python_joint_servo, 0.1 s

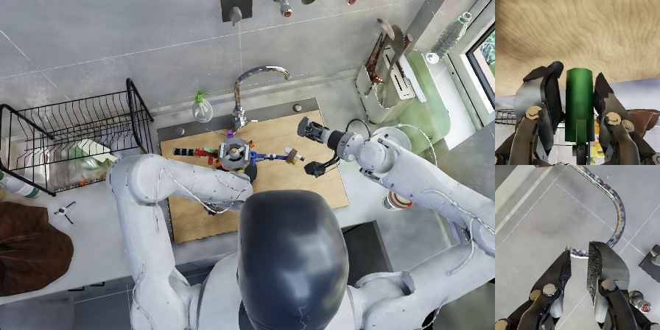R joints 49 -36 -50 -113 -107 -3 -6, 503 -102 281, 57 69 -45, -15 62 77, 15. L joints -37 -79 53 -116 0 -8 -61, 311 199 72, 8 41 -91, -99 14 -2, 26. Camera 50 48 1243, 32 1 -95, 1 -100 -1
right.servo_j([0.852, -0.633, -0.872, -1.965, -1.873, -0.045, -0.098])
right.gripper.move(0.015)
left.servo_j([-0.649, -1.370, 0.916, -2.016, -0.008, -0.143, -1.062])
left.gripper.move(0.026)

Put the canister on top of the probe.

left.servo_j([-0.738, -1.209, 0.890, -2.142, 0.033, -0.131, -0.942])
left.gripper.move(0.000)
